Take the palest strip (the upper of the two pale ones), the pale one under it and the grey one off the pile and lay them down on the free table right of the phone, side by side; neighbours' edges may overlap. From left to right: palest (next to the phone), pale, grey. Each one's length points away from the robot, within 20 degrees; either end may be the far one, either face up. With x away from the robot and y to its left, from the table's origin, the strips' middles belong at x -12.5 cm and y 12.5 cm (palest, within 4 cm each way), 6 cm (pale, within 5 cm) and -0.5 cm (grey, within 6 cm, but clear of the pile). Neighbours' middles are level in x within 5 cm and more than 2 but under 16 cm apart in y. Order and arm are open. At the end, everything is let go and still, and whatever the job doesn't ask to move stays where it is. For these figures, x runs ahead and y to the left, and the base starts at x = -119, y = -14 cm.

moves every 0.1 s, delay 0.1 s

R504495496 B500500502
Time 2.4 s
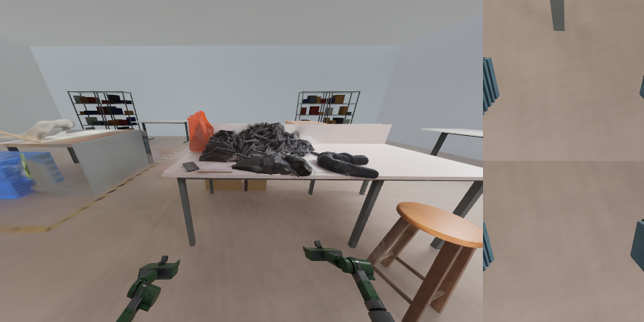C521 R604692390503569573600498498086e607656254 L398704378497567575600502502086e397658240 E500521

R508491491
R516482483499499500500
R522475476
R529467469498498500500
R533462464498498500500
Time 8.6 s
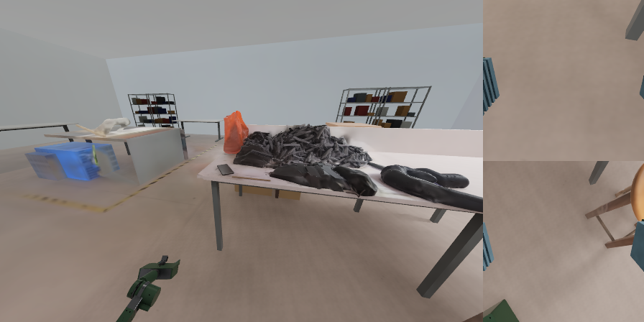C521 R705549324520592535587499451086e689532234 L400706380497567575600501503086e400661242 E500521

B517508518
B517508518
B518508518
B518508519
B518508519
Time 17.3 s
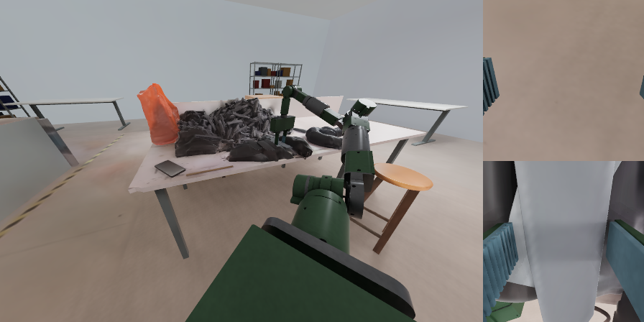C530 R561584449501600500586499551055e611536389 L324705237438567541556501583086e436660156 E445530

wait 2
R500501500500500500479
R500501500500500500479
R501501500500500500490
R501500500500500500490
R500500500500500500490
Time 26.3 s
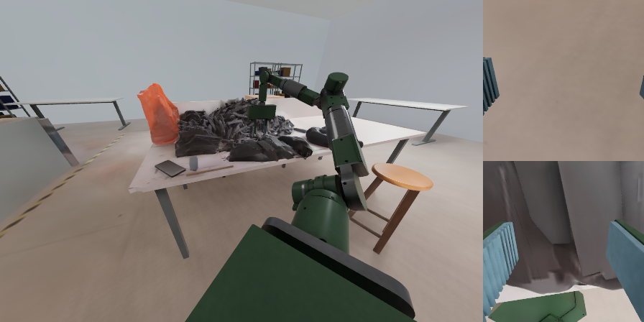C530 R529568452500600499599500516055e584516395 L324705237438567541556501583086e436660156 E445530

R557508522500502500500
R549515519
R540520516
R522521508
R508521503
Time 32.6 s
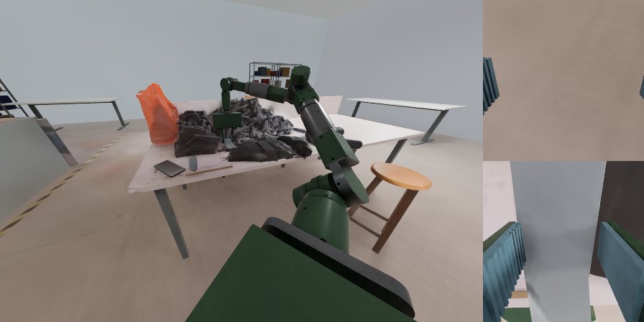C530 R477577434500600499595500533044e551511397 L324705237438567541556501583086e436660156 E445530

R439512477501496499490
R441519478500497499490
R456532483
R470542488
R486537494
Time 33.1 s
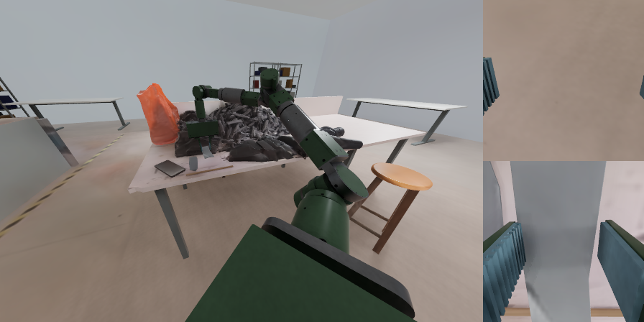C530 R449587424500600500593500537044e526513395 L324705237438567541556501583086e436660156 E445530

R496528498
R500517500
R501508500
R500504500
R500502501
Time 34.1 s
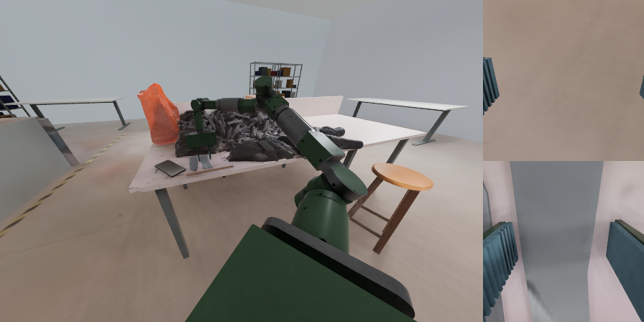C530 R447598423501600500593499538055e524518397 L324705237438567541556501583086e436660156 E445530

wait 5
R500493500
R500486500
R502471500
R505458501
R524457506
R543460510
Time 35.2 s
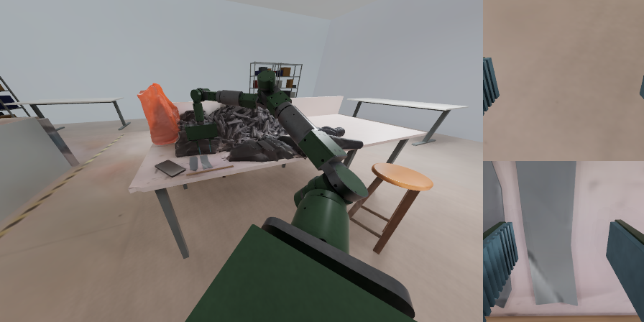C530 R450585424501600500593499537055e527514395 L324705237438567541556501583086e436660156 E445530

R557474514501501500500
R563487515
R567492516501501500500
R566492516
R566493516500501499500
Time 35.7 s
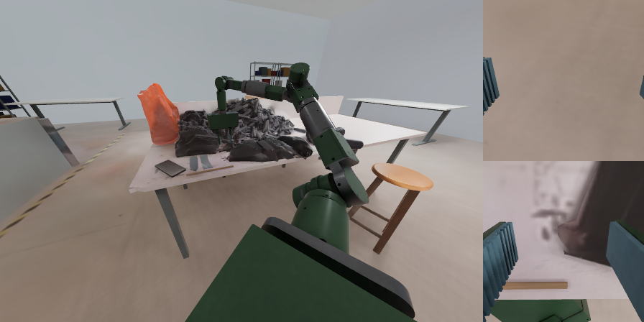C530 R480575431502600501593498536055e554509396 L324705237438567541556501583086e436660156 E445530

R566493515
R565493515501501500504
R565493515
R566498515
R566504515500501500500
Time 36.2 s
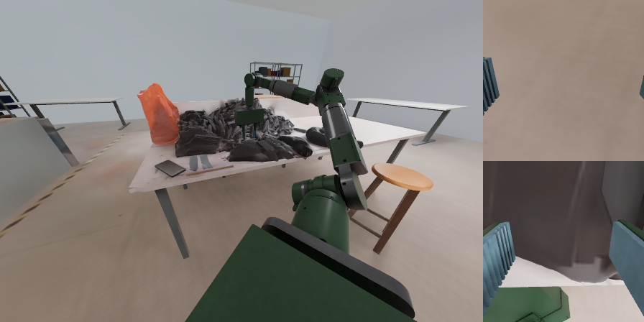C530 R512572438503600502593497536059e579513395 L324705237438567541556501583086e436660156 E445530

R558513513
R549519510
R528522506
R510523502
R502517500
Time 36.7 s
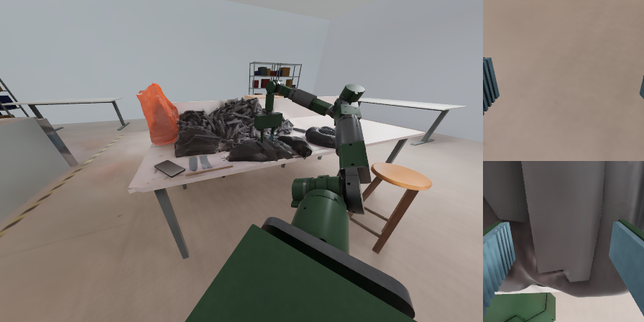C530 R539580444503600502594496535059e599525392 L324705237438567541556501583086e436660156 E445530

R501510500
R500504500
hold
hold
hold
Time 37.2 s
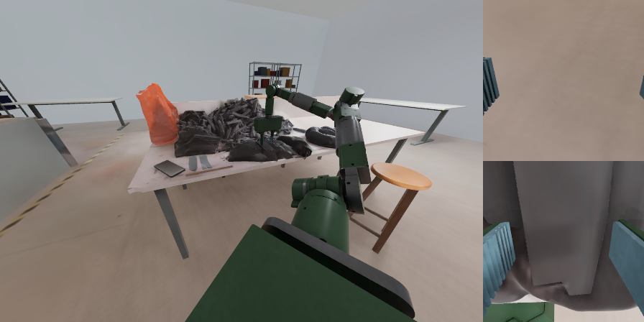C530 R539583444503600502593497536059e600527392 L324705237438567541556501583086e436660156 E445530

R500502501
R499504501
R499504501
R500504501
R500504501499500499500
R500504501
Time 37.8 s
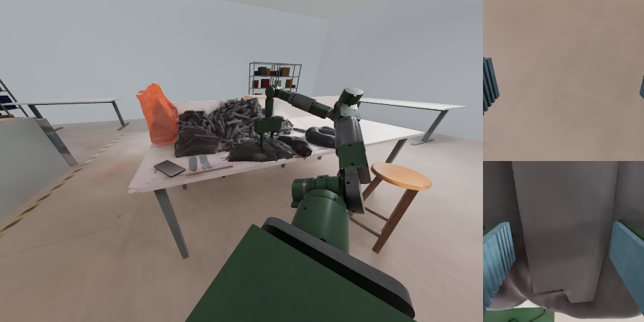C530 R539585445503600502593496536059e600527393 L324705237438567541556501583086e436660156 E445530

R500505500
R499504500
R500504500
R500500500
R500500500
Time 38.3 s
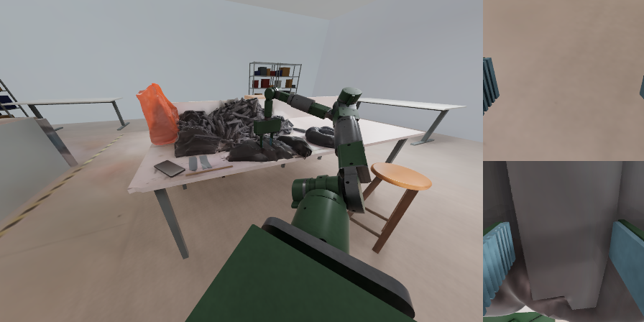C530 R539587445504600501594496535059e599528393 L324705237438567541556501583086e436660156 E445530

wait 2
R499501499
R497503499
R496503499
R496503499
R497503499
R498502499
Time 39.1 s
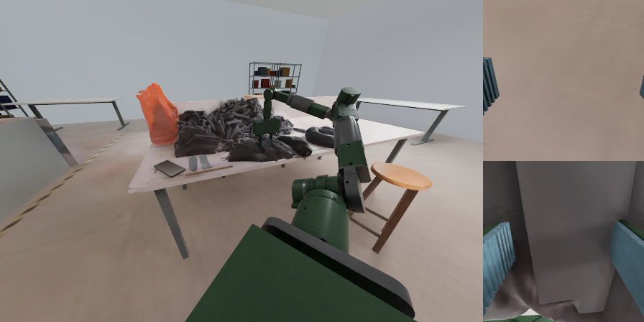C530 R537588445504600501594496535059e599527393 L324705237438567541556501583086e436660156 E445530

R499501499500500500475
R500501500500500500475
R500501500500500500489
R500500500500500500491
R500500500500500500491
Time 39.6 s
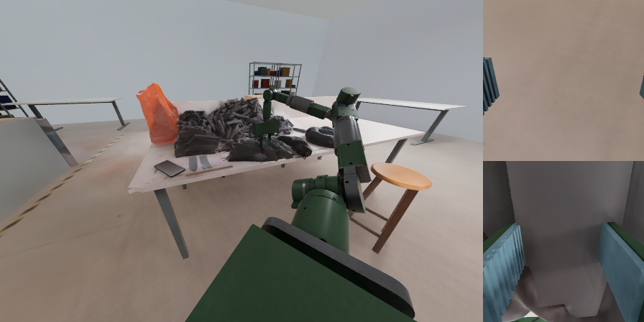C530 R537588444504600501594496535044e598527393 L324705237438567541556501583086e436660156 E445530

R500500500500500500491
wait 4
R500494500
R500487500
R495474497
R489462496
R467471489
R448485481500500501490
R441496477
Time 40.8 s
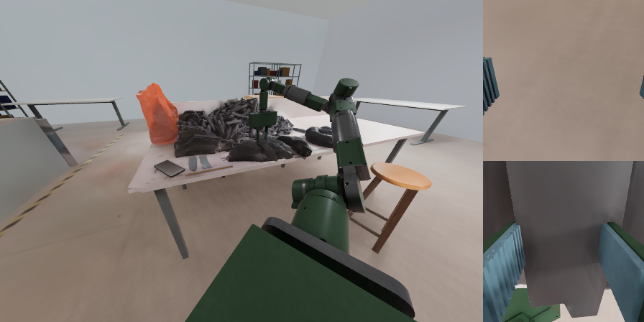C530 R531576442504600501594496534044e593520393 L324705237438567541556501583086e436660156 E445530

R440502477499499501490
R439505477
R438505477
R438504477500499501490
R438504477
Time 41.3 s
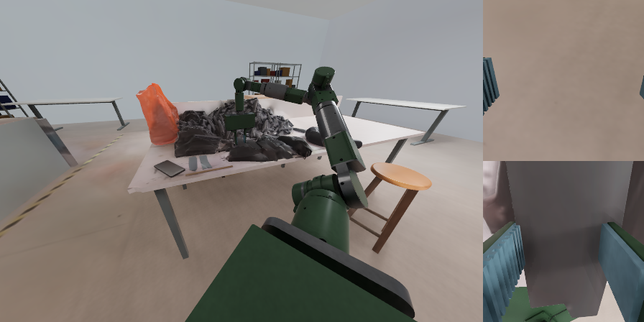C530 R495577429502600500594498535044e570511396 L324705237438567541556501583086e436660156 E445530

R440512477
R441519477
R457532483
R471541488
R486536495
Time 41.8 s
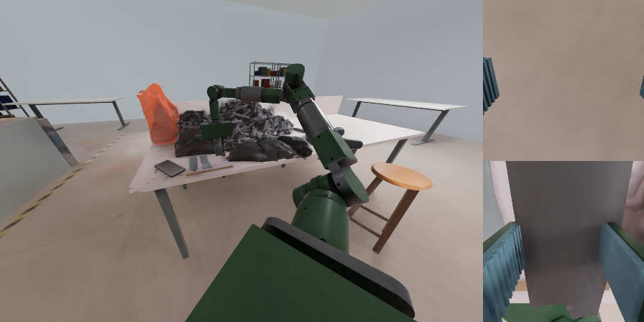C530 R467587419500600500593500536044e547510397 L324705237438567541556501583086e436660156 E445530

R496528498
R500518500
R501509500
R501504500
R500502500
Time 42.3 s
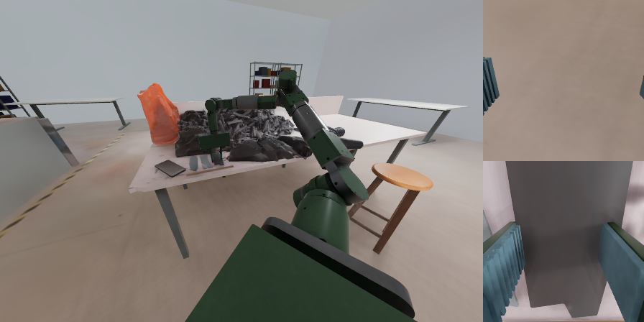C530 R465597417501600500593499536044e544514399 L324705237438567541556501583086e436660156 E445530

R499501500499501500514
R500501500499501500511
hold
hold
hold
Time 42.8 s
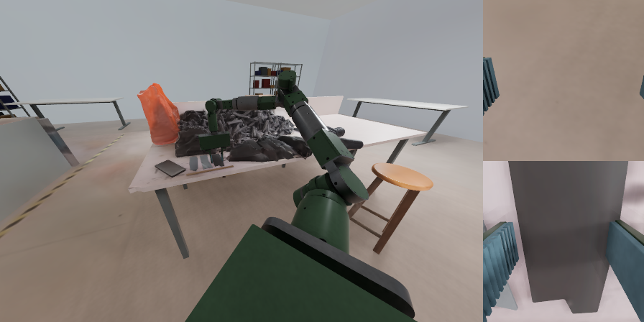C530 R465598417501600500593499536055e544514399 L324705237438567541556501583086e436660156 E445530

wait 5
R500494500
R500489500
R499478500
R498469500
R490459500507499503509
R484452500514499505509
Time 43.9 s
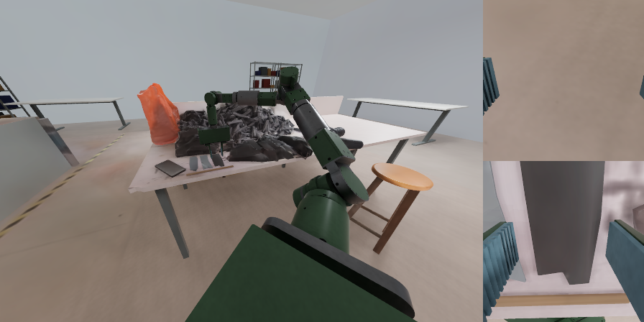C530 R465588418501600501594499534058e544510397 L324705237438567541556501583086e436660156 E445530

R478449499518499507515
R475451499520499508512
R479458499517499507511
R483465499514500505508
R488477499510500503505
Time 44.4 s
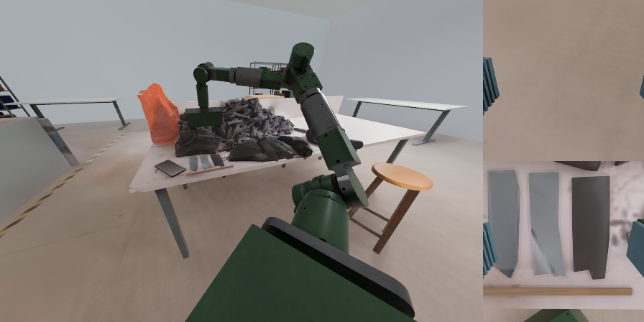C530 R454564418488594531594500535082e545497387 L324705237438567541556501583086e436660156 E445530

R492485499506499502500
R496493500
R499498500
hold
hold
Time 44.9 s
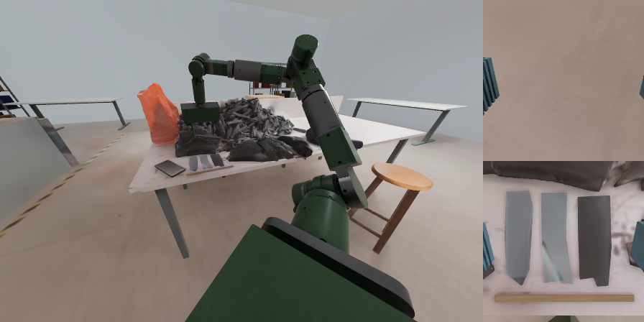C530 R451559417486592538593499536085e544493384 L324705237438567541556501583086e436660156 E445530

hold
hold
hold
hold
hold
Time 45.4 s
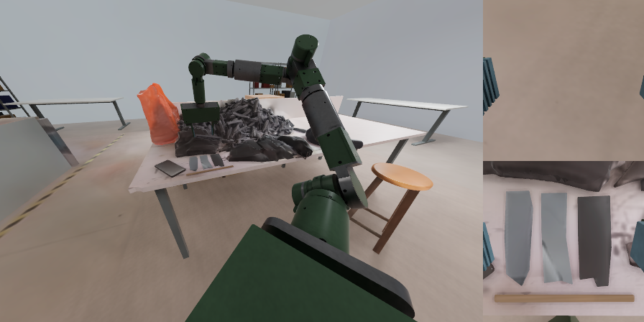C531 R451559417486591538593499536085e544493384 L324705237438567541556501583086e436660156 E445530

hold
hold
hold
hold
hold
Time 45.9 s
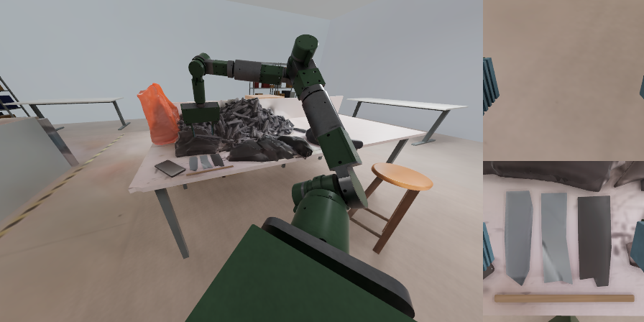C531 R451559417486591538593499536085e544493384 L324705237438567541556501583086e436660156 E445530

done
